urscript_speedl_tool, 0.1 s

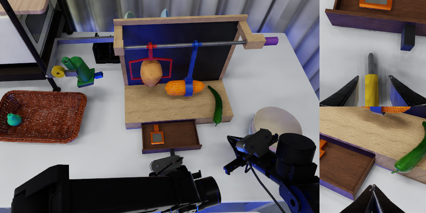R 212 553 257, -44 52 73, 86 1 51, 0. L 34 655 195, -14 79 60, 97 -1 23, 29. Camera 699, 2 84 55, 100 -3 0

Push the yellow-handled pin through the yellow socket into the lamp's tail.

speedl(in_tool([-0.005, 0.000, 0.003, 0.00, 0.00, 0.00]), a=5) # right
rq_move(254) # right
speedl(in_tool([-0.054, -0.005, 0.071, 0.02, 0.00, -0.03]), a=5) # left
rq_move(167) # left
